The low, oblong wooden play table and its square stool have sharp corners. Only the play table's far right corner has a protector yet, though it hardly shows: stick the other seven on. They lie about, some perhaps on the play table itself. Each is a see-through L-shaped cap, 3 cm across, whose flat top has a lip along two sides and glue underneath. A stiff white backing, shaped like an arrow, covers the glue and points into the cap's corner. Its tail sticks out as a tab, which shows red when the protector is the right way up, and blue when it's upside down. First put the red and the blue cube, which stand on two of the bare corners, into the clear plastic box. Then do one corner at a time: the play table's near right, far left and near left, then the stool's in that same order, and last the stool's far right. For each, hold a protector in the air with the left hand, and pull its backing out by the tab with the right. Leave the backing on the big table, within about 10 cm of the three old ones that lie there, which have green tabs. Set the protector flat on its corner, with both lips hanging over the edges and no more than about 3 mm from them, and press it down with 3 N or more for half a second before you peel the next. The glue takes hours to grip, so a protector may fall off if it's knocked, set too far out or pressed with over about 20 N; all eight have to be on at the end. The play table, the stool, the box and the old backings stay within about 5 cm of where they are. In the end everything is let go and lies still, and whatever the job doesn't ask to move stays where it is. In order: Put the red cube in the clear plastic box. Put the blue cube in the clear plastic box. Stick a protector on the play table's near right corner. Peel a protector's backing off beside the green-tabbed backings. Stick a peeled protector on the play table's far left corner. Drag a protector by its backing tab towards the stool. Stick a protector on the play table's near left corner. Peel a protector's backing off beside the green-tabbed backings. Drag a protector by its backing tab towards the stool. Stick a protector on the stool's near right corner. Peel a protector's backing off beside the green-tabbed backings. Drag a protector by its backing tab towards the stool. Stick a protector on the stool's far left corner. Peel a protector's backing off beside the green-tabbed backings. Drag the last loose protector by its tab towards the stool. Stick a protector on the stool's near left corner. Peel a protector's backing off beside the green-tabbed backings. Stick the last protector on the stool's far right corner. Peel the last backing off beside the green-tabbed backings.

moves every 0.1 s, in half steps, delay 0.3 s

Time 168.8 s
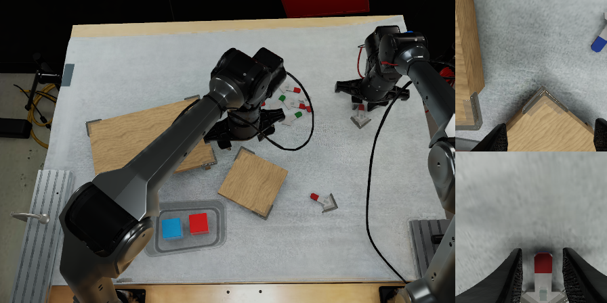C569 R576706357500600501599500485029 L505682326501600501595498530060

L503498490
L502498492
L500500496
hold
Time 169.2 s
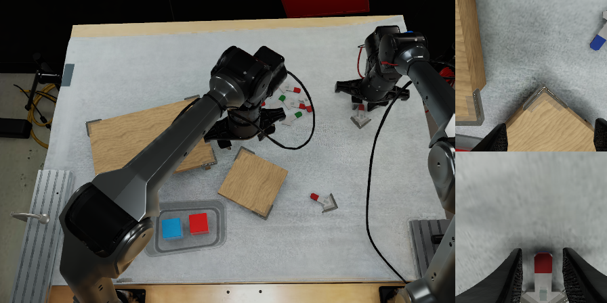C569 R576706357500600501599500485029 L505681325501600500595499530060

hold
hold
R500500500500502500472
R501500498500502500472
R501500498500502500486
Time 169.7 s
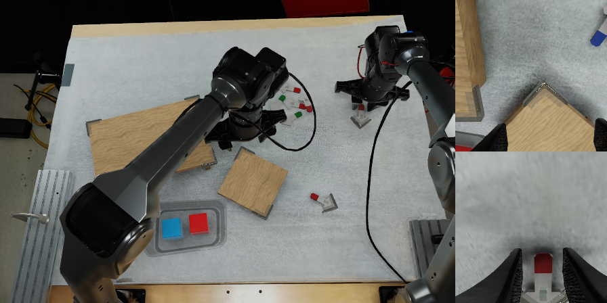C569 R576706357500600501599500485029 L506680324501600500596499530060

R500500500500500500490
R500498500500500500490
R500498500500500500490
R489470479
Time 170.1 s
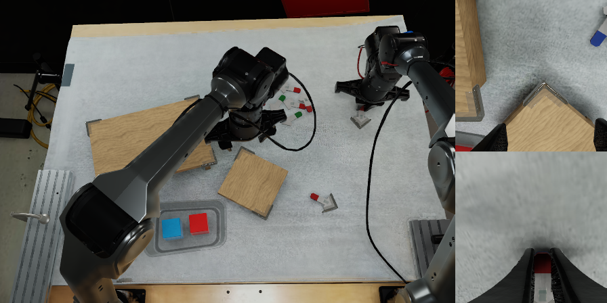C569 R576706357500600501599500485011 L506680324501600500596499530060

R476442458
R463444436500504500490
R452458428
R448476427
R449488428500504500490
R450490431
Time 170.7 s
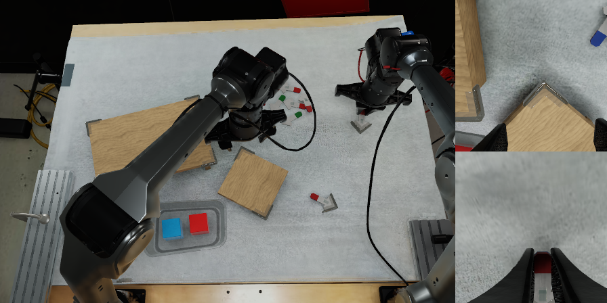C569 R574701350500600500599500484011 L506680324501600500596499530060

R451490434504504500490
R449490433504504500490
R450492431503504502490
R452492432503504502490
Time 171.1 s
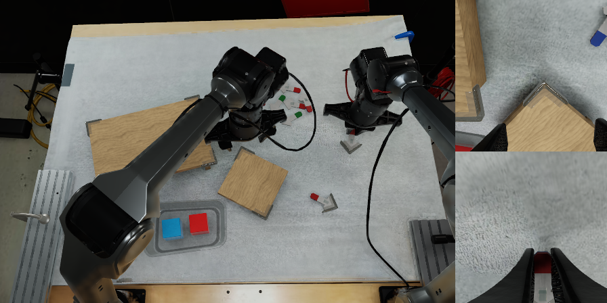C569 R566700337501600498598499482011 L506680324501600500596499530060

R452492432503504502490
R450492431504504500490
R450492431504504500490
R450492431503504502490
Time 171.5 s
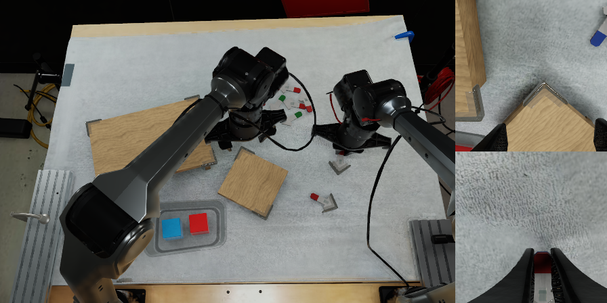C569 R559700325500600498598499479011 L506680324501600500596499530060

R451492429503506502490
R453492430503506502490
R451494429
R451494429502504501490
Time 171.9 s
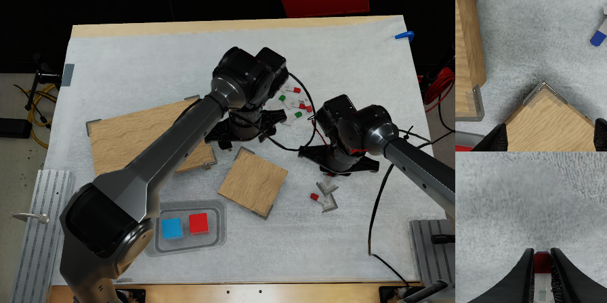C569 R551700313500600499597499477011 L506680324501600500596499530060

R458496438
R461500444503504499490
R467502450
R471502459504504500490
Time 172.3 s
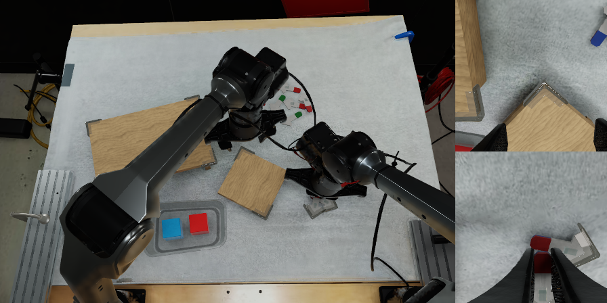C569 R544700301500600499597500475011 L506680324501600500596499530060

R478506471
R484510479
R488512486
R490510489
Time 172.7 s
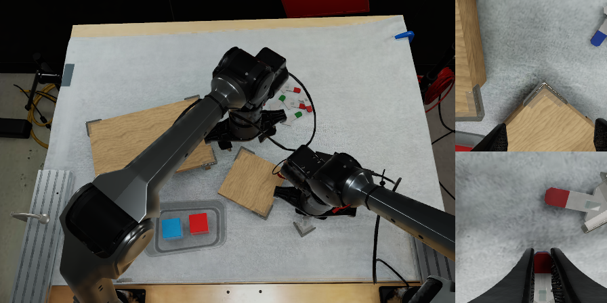C569 R538701292500600498596499473011 L506680324501600500596499530060

R494512494
R497514498
R498518499501500498490
R500520500
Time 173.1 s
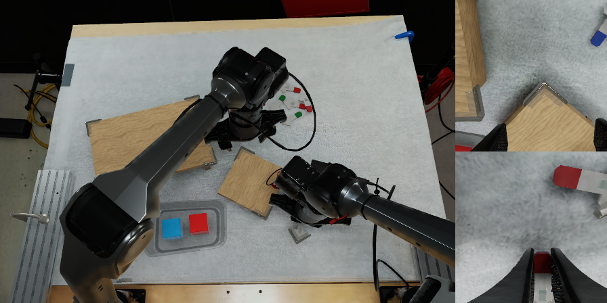C569 R536703290499600499596501472011 L506680324501600500596499530060

R501516498
R501510498
R500504500
hold
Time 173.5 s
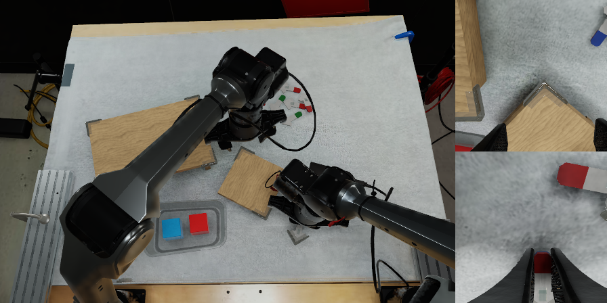C569 R536705289499600499596501472011 L506680324501600500596499530060

hold
hold
hold
hold
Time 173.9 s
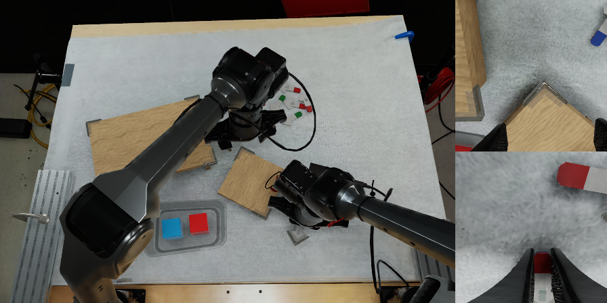C569 R536706289499600499596501472011 L506680324501600500596499530060

hold
hold
R499500502503500499519
R499500502503500499519 L500500500
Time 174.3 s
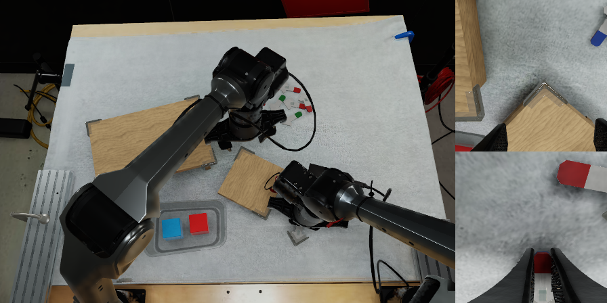C569 R536706289499600499596500472011 L506680324501600500596499530060

R500498500500500500514
R500496500
R507472516499498502500
R517448531500494504500
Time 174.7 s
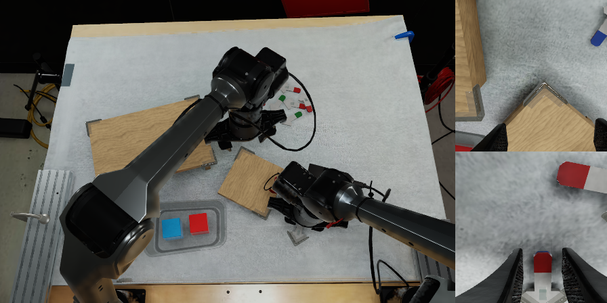C569 R536706289500600500596500472028 L506680324501600500596499530060

R520440533500492504500
R529450545497482510500
R535466555494474515500
R533476554494474518500
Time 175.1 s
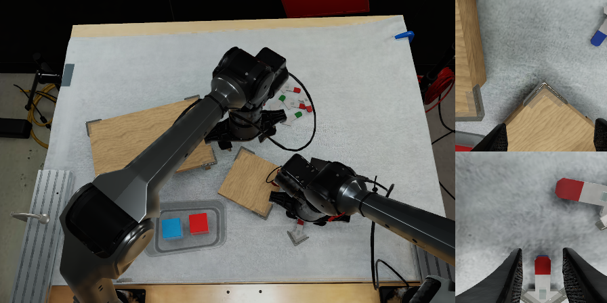C569 R537702293500600501596500473029 L506680324501600500596499530060

R534482557493470519500
R536488561492468518500
R533490554493470517500
R534490557492470518500
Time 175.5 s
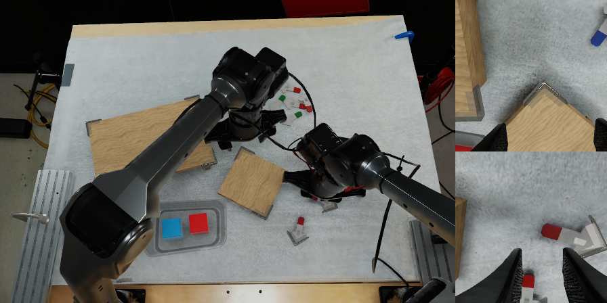C569 R543697302494600499598506483029 L506680324501600500596499530060

R534488560492468518500
R530490555492472518500
R530490552494472518500 L517504475500508500500
R531490551494472518500 L532510449500516500500
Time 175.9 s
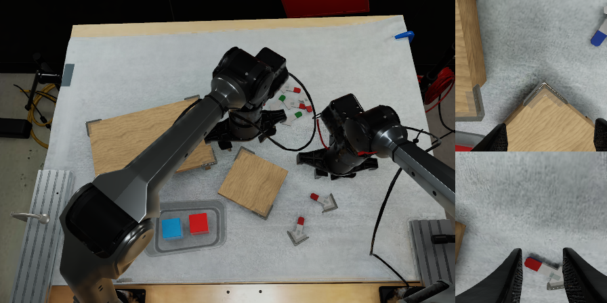C569 R549696313486599495599514498029 L506680324501600500596499530060

R531488553493472519500 L544514433503522499500
R530488548493474517500 L552516428503526499500
R526488543493476517500 L552516431503526499500
R523488537494478515500 L550516434503524499500
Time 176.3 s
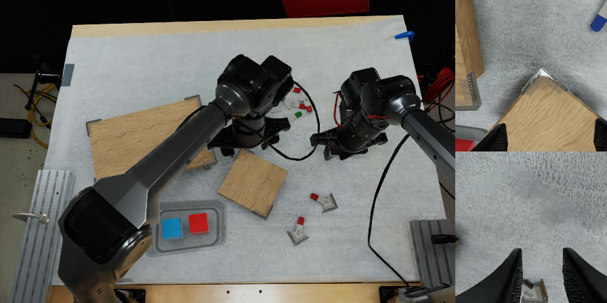C569 R554695323480597489597521512029 L508681319500600499597500525060

R518488532495482516500 L549516433501524498500
R516490528496484514500 L550516432502524497500
R515490525496486514500 L550516432502524497500
R513490522496486511500 L551516430502524497500
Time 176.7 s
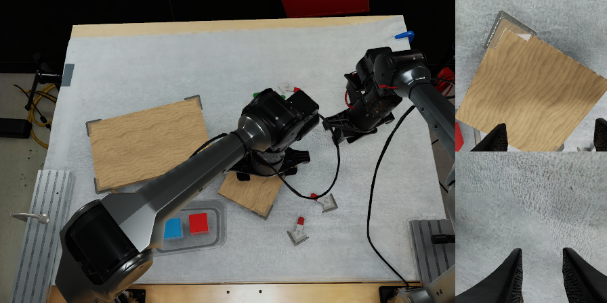C569 R559694332475596484593528523029 L516684307500600499599500510060

R511490521496488511500 L551516430501524498500
R509490517496490511500 L547514437501522498500
R505490508497492510500 L542514441501520498500
R502492501498496508500 L538518448501518498500
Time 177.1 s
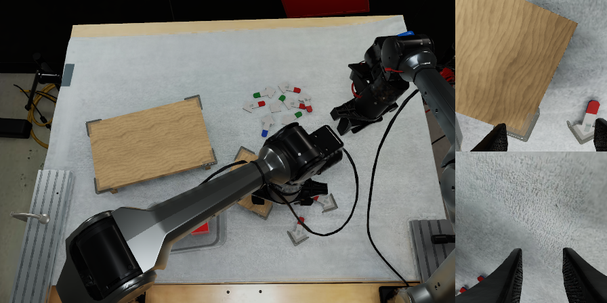C569 R562694337473594480590532529029 L523687295500600500600500495060

R499492497499498506500 L533520457500514500500
R497492498499500506500 L527526467500512500500
R497492498499500506500 L520530474499510502500
R497492498499500506500 L518530481499508502500
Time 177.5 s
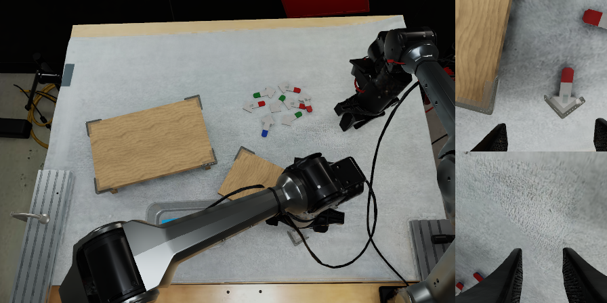C569 R563693339472593478588534532029 L530687285501600501599499483060

R499494497 L514526485499508502500
L511526490499508502500
L508528495499506502500
L506530497500506500500
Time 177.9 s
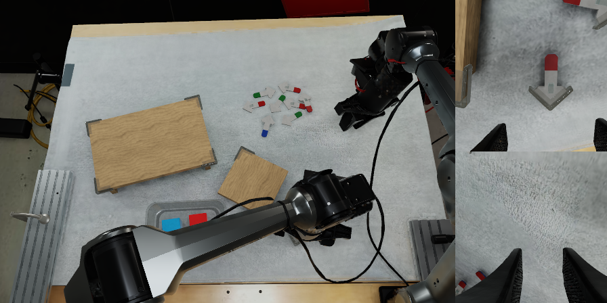C569 R563693338470593478588536532029 L532690281501600501598499478060

L506530497500508500500
L506526497499508502500
L505520499
L504514500
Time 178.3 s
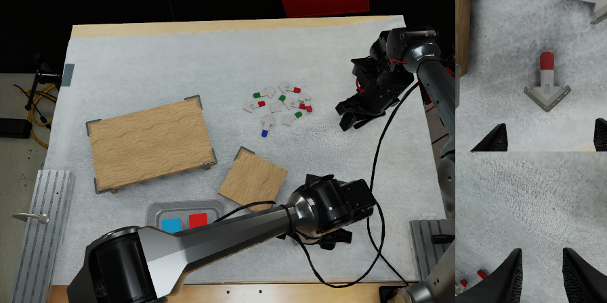C569 R563693338469592477587537532029 L533692280501600501597499476060

L504512500
L504512500
L504510500
L504508500
